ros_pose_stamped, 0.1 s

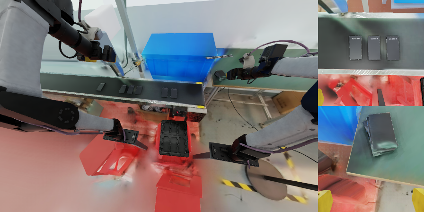R 458 -360 111, 68 15 -72, 20 -98 -1, 72. L 275 362 313, 50 3 -86, 4 -100 -2, 94. Camera -81 11 546, 49 16 -86, 17 -98 -8
right_pose: {position: {x: 0.4579, y: -0.3598, z: 0.1107}, orientation: {x: -0.923, y: -0.091, z: -0.371, w: 0.042}}
right_gripper: {position: 0.0721}
left_pose: {position: {x: 0.2746, y: 0.3617, z: 0.3126}, orientation: {x: -0.965, y: -0.016, z: -0.261, w: 0.014}}
left_gripper: {position: 0.0944}

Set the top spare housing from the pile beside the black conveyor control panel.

right_pose: {position: {x: 0.4934, y: -0.3590, z: 0.0840}, orientation: {x: -0.904, y: -0.117, z: -0.408, w: 0.057}}
right_gripper: {position: 0.0716}
